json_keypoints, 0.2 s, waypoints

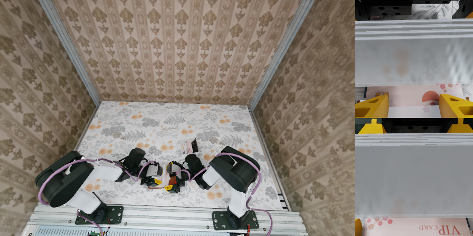R 175 12 14, -1 91 -42, 100 1 1, 92. L 174 49 20, 0 -80 -60, -100 0 0, 42. Camera -116 -40 837, 65 1 -76, 3 -100 1
{"right": {"points": [176.2, -96.3, 64.4, 118.9, 11.6, 13.2, 231.2, 13.1, 13.9]}, "left": {"points": [174.1, 145.6, 91.1, 143.1, 49.3, 19.6, 204.8, 49.3, 19.4]}}

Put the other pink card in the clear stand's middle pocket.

{"right": {"points": [175.7, -96.9, 64.2, 120.3, 10.6, 12.5, 228.1, 12.1, 12.4]}, "left": {"points": [174.2, 145.5, 97.0, 142.9, 50.2, 24.4, 203.8, 50.4, 23.5]}}
